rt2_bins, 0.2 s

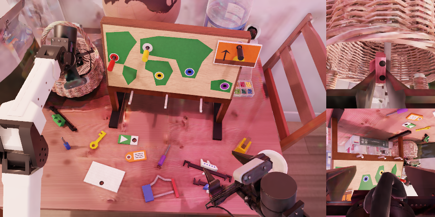R 235 -161 205, 76 46 -46, -50 87 4, 88. L 625 296 128, 61 23 -76, -40 91 -5, 14. Camera 0 4 849, 52 -3 -85, -1 -100 3

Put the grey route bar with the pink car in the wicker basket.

0 128 128 128 128 128 128 0 130 129 123 128 128 128 255
